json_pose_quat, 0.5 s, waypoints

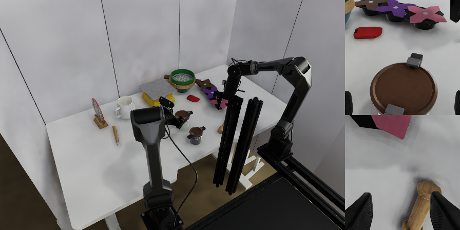R 271 -221 72, 5 11 -99, -74 -66 -10, 49. L 326 24 98, 28 -86 -42, -95 -31 0, 88. Camera -393 497 848, 64 -40 -66, -53 -85 0
{"right": {"position": [0.271, -0.221, 0.072], "rotation": [0.058, -0.912, 0.407, 0.000], "gripper": 0.049}, "left": {"position": [0.326, 0.024, 0.098], "rotation": [0.316, 0.683, -0.496, 0.434], "gripper": 0.088}}

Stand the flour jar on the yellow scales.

{"right": {"position": [0.245, -0.233, 0.067], "rotation": [0.040, -0.856, 0.514, 0.053]}}
